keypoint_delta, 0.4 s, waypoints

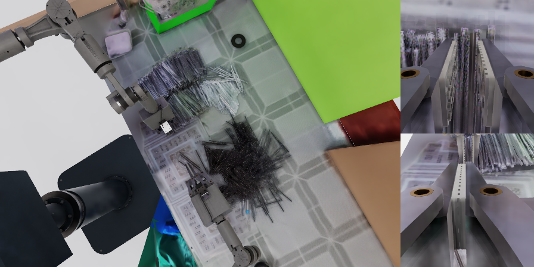R -42 918 -26, -48 45 75, 85 1 53, 0. L -128 1024 122, 14 97 -22, -84 0 -54, 13. Camera 1049, -1 99 10, 100 1 0

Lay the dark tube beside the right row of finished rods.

R500500500 L499491501494500497503500503
